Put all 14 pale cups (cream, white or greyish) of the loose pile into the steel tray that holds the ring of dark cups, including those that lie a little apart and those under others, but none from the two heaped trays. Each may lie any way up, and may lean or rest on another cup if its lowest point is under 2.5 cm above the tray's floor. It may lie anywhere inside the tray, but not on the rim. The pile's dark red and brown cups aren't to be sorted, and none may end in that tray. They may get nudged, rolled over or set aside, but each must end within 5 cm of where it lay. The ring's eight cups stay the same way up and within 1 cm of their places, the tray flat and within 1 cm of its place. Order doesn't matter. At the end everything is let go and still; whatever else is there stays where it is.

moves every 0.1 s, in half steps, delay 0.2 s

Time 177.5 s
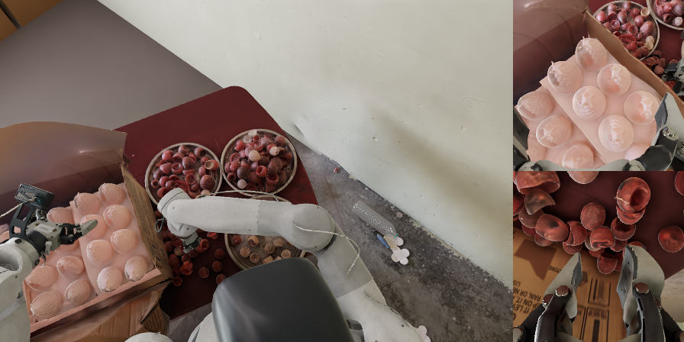C566 R444776318486599494572506431036e530703306 L391711321521559578596504472126e382720210

hold
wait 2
R499516496506502500500
R498530493513502500500
R498534487511500500500
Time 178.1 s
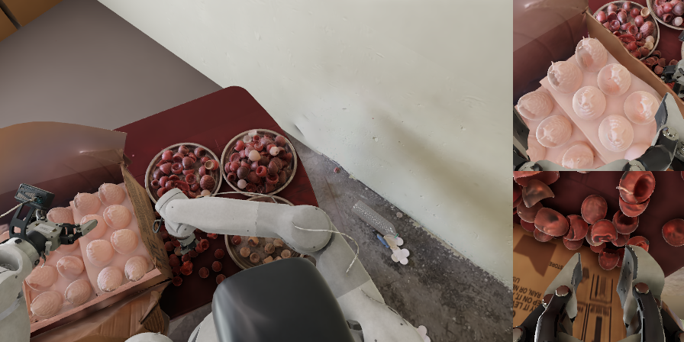C566 R443776317485599495572507431036e529706306 L391711321521559578596504472126e382720210

R501528492e504540501
R499522496e504544501
R495518492
R497514497
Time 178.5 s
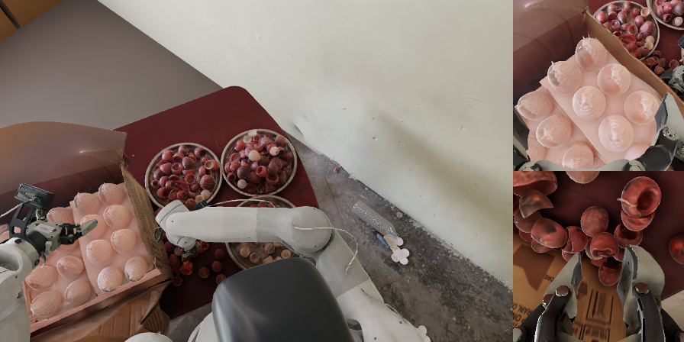C566 R443782316485599502571512431036e529709306 L391711321521559578596504472126e382720210

R498512499
R498512499
R498514499
R498514499
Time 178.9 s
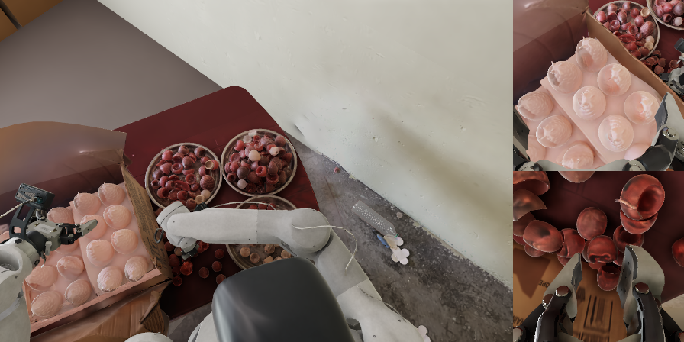C566 R442784316485599501571511431036e529713306 L391711321521559578596504472126e382720210

R501508498e503514499
Re502512501
hold
hold
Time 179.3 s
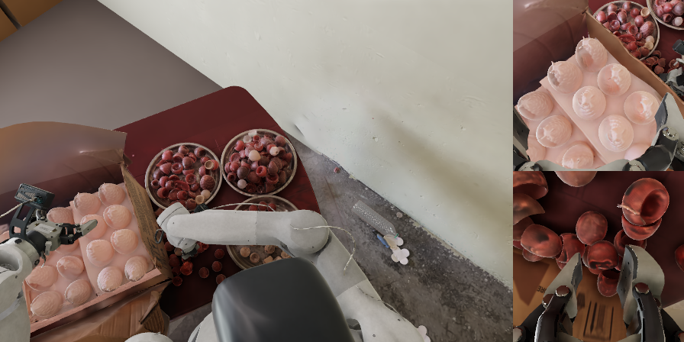C566 R442786316485599501571512431036e529715305 L391711321521559578596504472126e382720210

hold
R500502500500500500465
R500502500500500500465
R500500500500500500474
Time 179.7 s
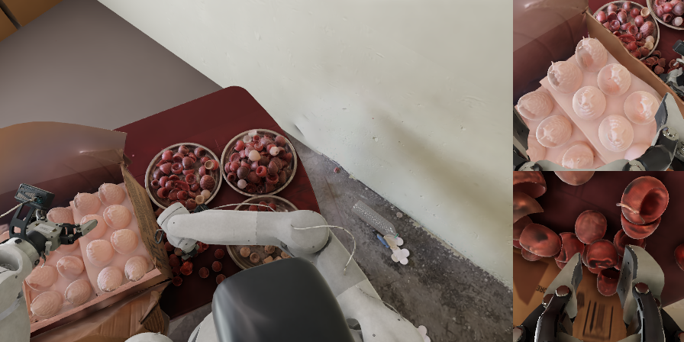C566 R442786316485599501571511431031e529715305 L391711321521559578596504472126e382720210

R500500500500500500474
R500500500500500500474
R504472501
R506444500
R502454501
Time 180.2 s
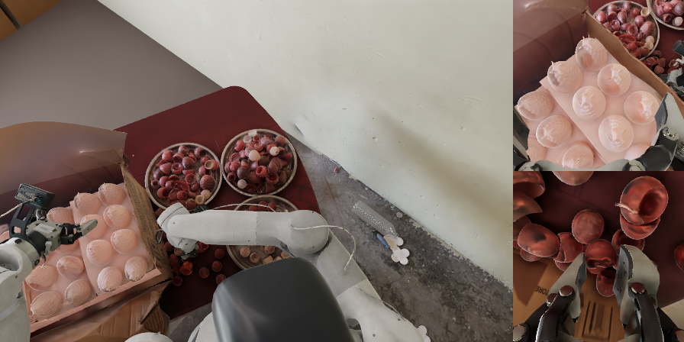C566 R442786315485599500571511431027e529715305 L391711321521559578596504472126e382720210

R499480502
hold
hold
hold
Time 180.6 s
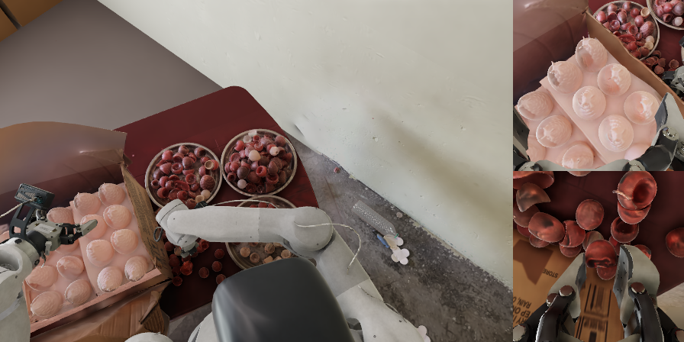C566 R443780315485599501571511431027e531712307 L391711321521559578596504472126e382720210

hold
R524500486
R553502472
R545502476
R541502475
R544504473
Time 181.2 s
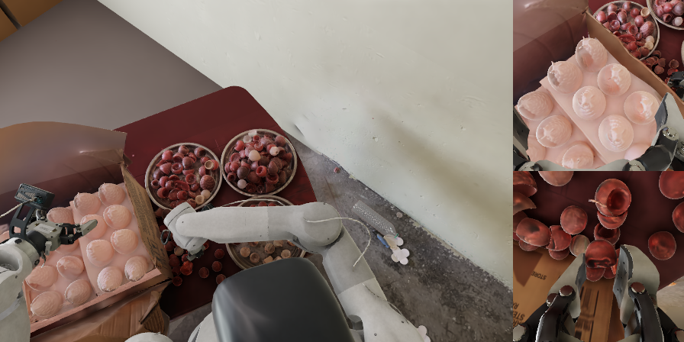C566 R449780313485599501571511430027e536712310 L391711321521559578596504472126e382720210

R545506476
R529504485
R513516494e511492504
R505524498e504496501
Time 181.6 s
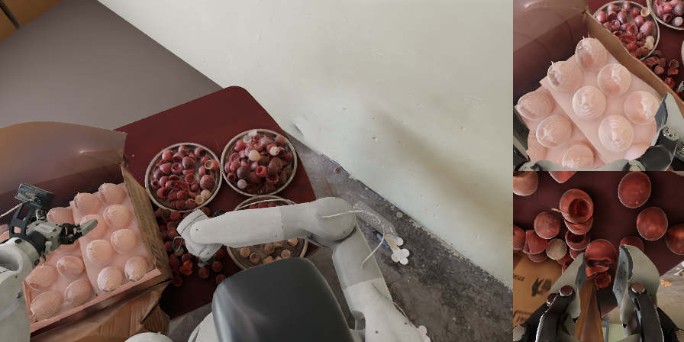C566 R457780308485599500571511431027e544712312 L391711321521559578596504472126e382720210

R506526500
R503520499
R503518497
R503516499
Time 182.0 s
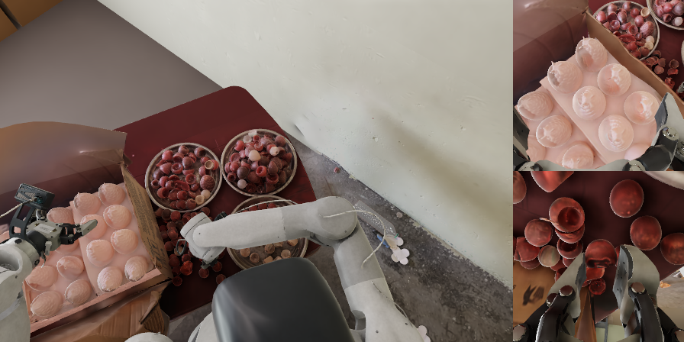C566 R458784308485599501571511431027e545712313 L391711321521559578596504472126e382720210

R503516499
R503516499
R503516499
R501512498
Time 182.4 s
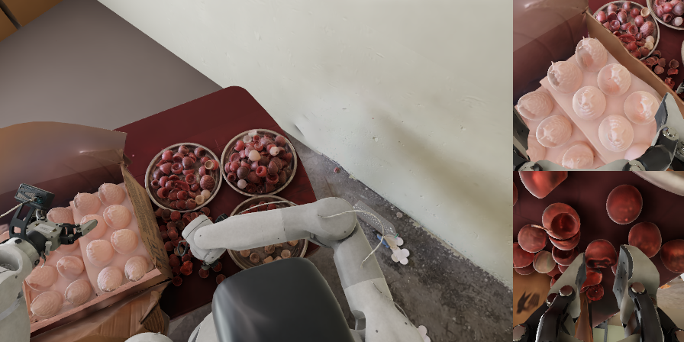C566 R458787307485599501571511431027e545713313 L391711321521559578596504472126e382720210

R501506498
hold
hold
hold
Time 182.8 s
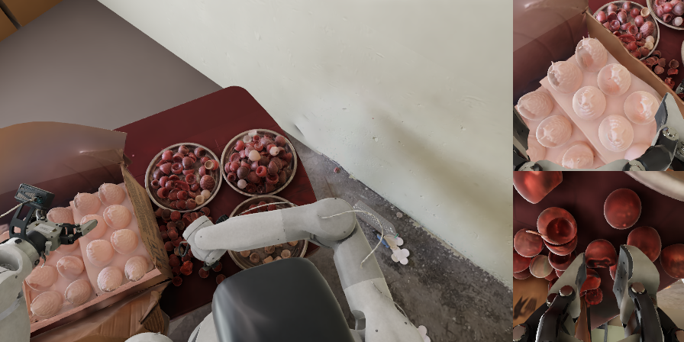C566 R458788307485599500571511431027e545714313 L391711321521559578596504472126e382720210

R500502500500500500514
R500502500500500500508
R500502500500500500506
hold
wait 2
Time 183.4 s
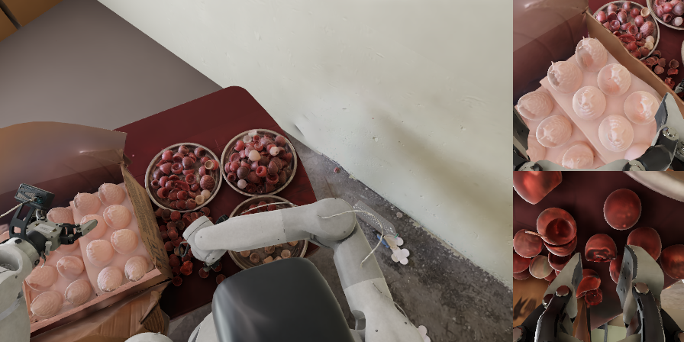C566 R458788307485599500571511431035e545714313 L391711321521559578596504472126e382720210

R499472502499492502500
R497444503501484504500
R486448510502474507500
R477472511502464507500
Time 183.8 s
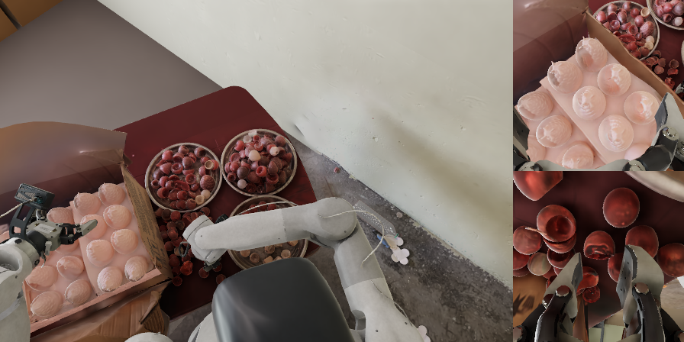C566 R459786307485599499574511433035e545714313 L391711321521559578596504472126e382720210

R476490514502462507500
R474492512502464507500
R473496509502464507500e479438494
R471496509502462507500e465382485
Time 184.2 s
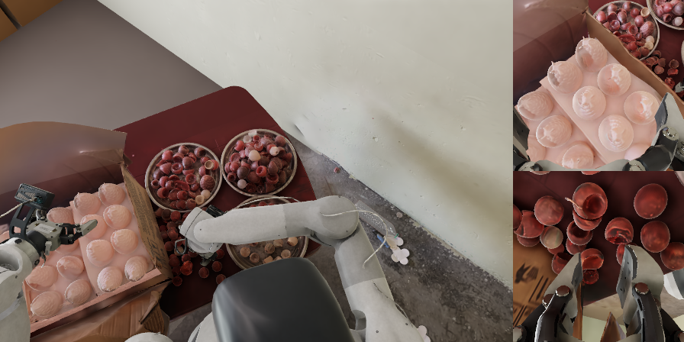C566 R455780310480598497588516455035e545710313 L391711321521559578596504472126e382720210

R482498525508458503500e455372473
R486500533509456503500e457410472
R483500530508454503500e464452476
R482498525505456504500e467478479
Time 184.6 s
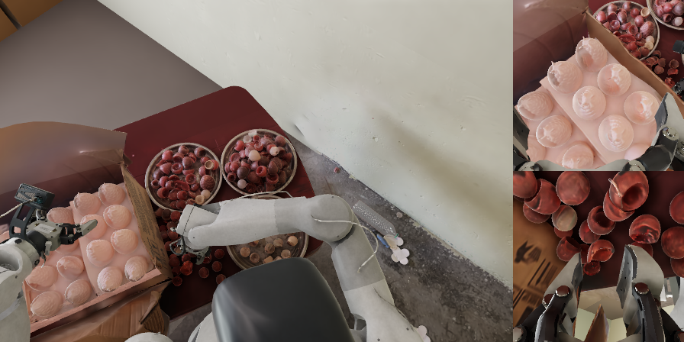C566 R448780309475597491595522477035e540698310 L391711321521559578596504472126e382720210

R478498520504460506500
R478498520504462506500
R487500512503478503500
R489500513504484501500
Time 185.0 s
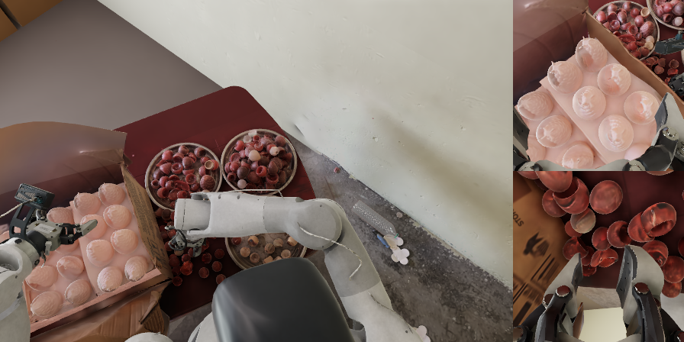C566 R444780313475596486596526509035e533693307 L391711321521559578596504472126e382720210

R486500510501478503500
R483498511503478503500
R491500512503488503500
R491500507501488503500
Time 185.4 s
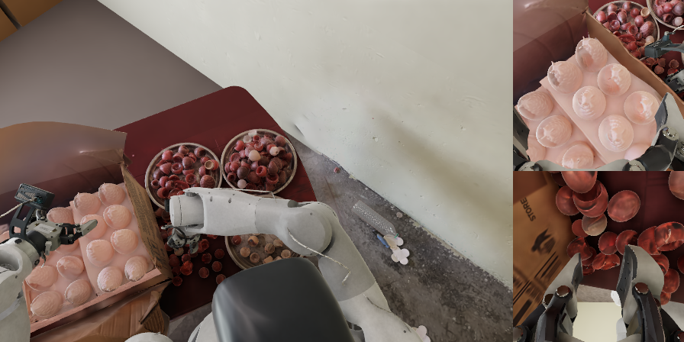C566 R441780314475595483593528525035e529693304 L391711321521559578596504472126e382720210

R492500505501484503500
R489502507501482503500
R489504507501482503500e490526498
R492502505501490503500e497526503
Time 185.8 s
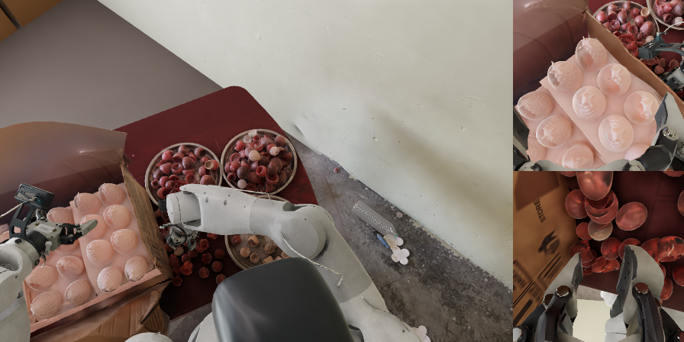C566 R439780315476595481589530535035e526694302 L391711321521559578596504472126e382720210

R491498497
R494496498
hold
hold
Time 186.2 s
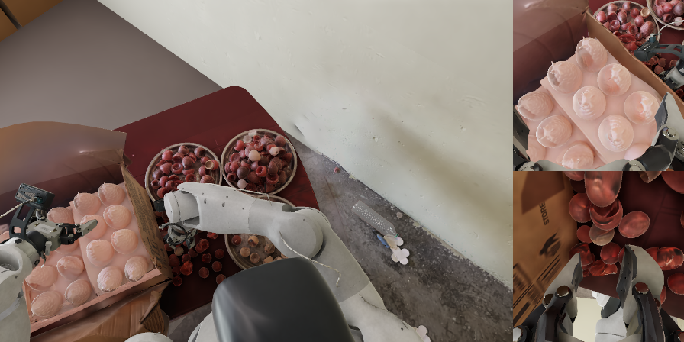C566 R438781316476595480586531541035e525697302 L391711321521559578596504472126e382720210

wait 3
R495516496
R491530495
R490534492
R488526491
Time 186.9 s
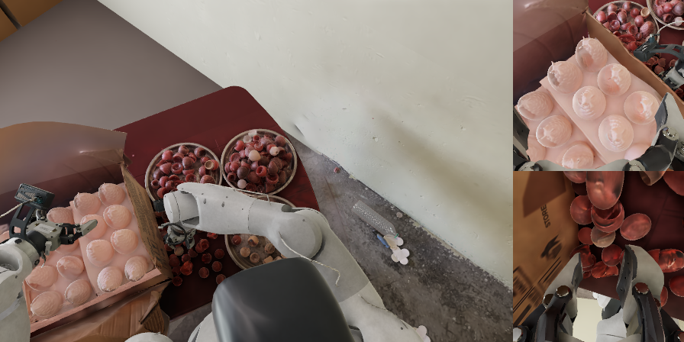C566 R438782316476595480586530541035e525699302 L391711321521559578596504472126e382720210

R491520490
R494512493
R495510496
R495510496
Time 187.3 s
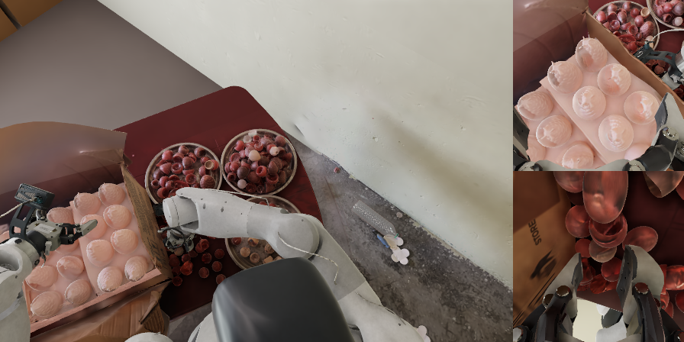C566 R436787315476595480586531541035e524705302 L391711321521559578596504472126e382720210

R496510494
R497512497
R496514494
R496516492
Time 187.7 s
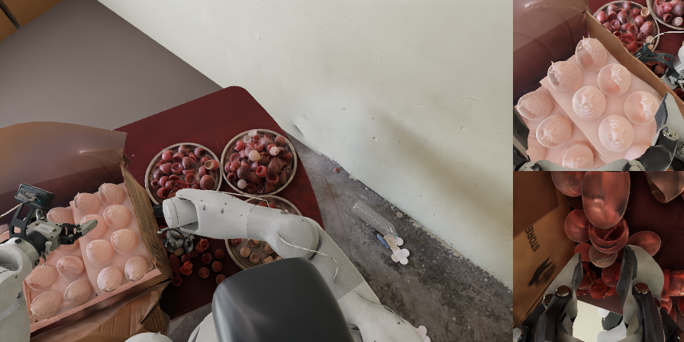C566 R435789315476595480586530541035e524708302 L391711321521559578596504472126e382720210

R496516492
R496516492
R496516492
R496514492
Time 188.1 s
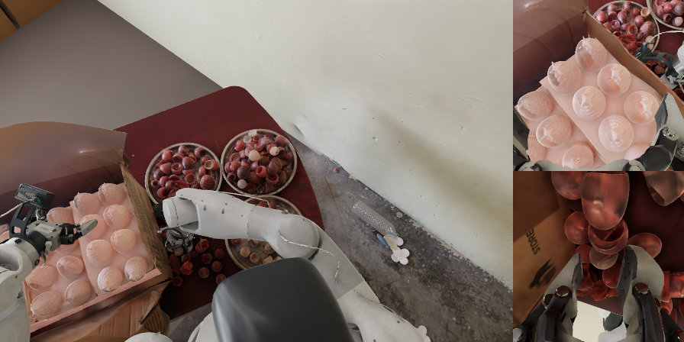C566 R435789315475595480586531540035e524710302 L391711321521559578596504472126e382720210

R499514491
R499514491
R499514491
R499514491
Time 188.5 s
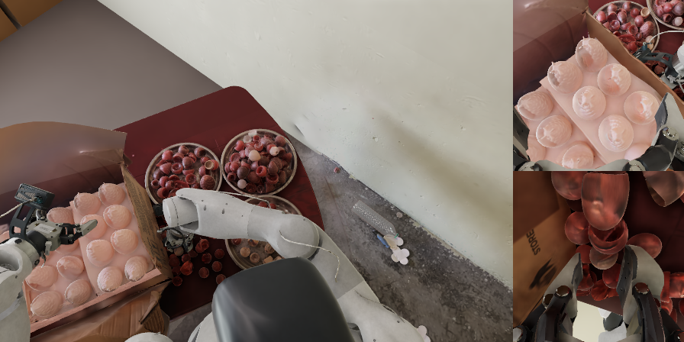C566 R435789315475595480586531540035e524710302 L391711321521559578596504472126e382720210

R499514491
R499514491
R499514491
R499514491
R499514491
R500508494500498500466
R502502494500498500466
R508462496499498502477e519480513
R515428501499496502482
R511442506500498500483
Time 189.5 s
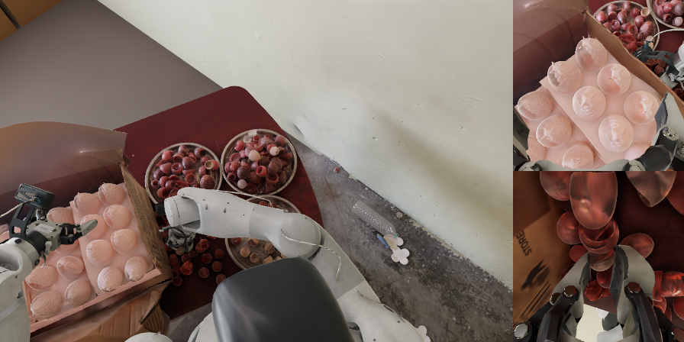C566 R437788316476595480587530540019e525710303 L391711321521559578596504472126e382720210

R504478508
hold
hold
hold
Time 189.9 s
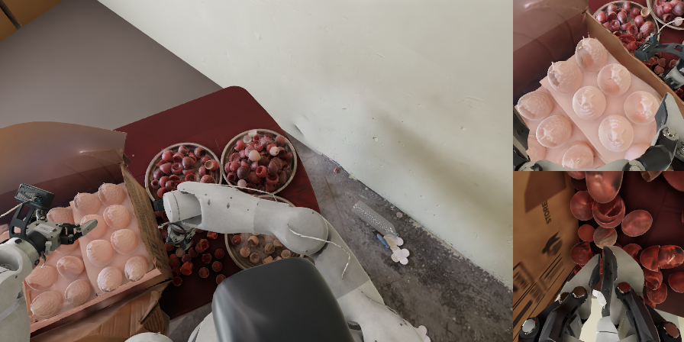C566 R438780316476595480586530541000e528705305 L391711321521559578596504472126e382720210

R506500500508490507533
R511498498515480516533
R515498495518474520526
R514498492517472517507
R514498492517472517500
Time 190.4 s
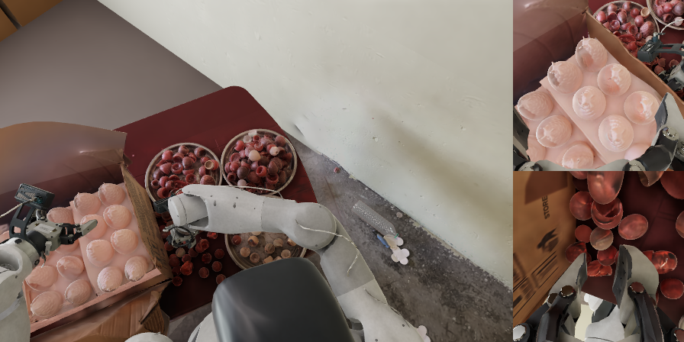C566 R439780317471594484580533551029e533704308 L391711321521559578596504472126e382720210

R515498495519474518500
R515500493519474518500e553508519
R516500491517474517500e550510516
R511498487514474520500
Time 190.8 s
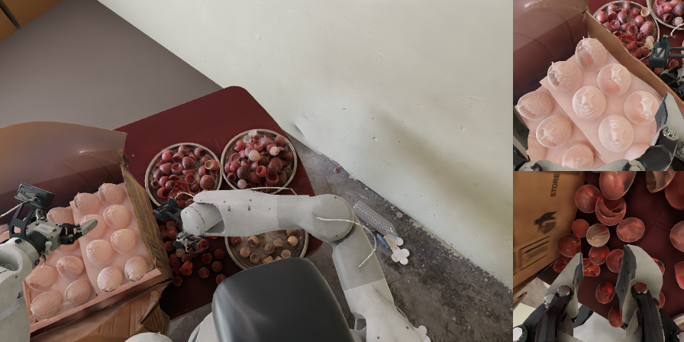C566 R442780316462592491564533569033e543703312 L391711321521559578596504472126e382720210

R512500490517474519500
R515504493517474517500
R515504493517474517500
R511508493519474518500
